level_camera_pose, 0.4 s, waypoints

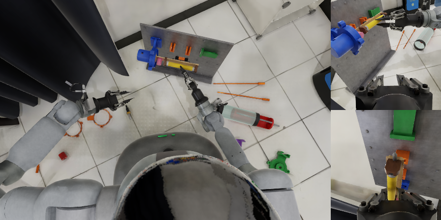R 74 946 375, -53 -22 82, 4 96 28, 20. L -162 982 253, 75 54 38, 34 17 -92, 29. Camera 1268, 0 98 18, 100 0 0
R519737344447478582504596528020 L459746313575554538534517408029

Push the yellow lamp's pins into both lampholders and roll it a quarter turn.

R518739343446470579507591540000 L459746313575555538534517408029
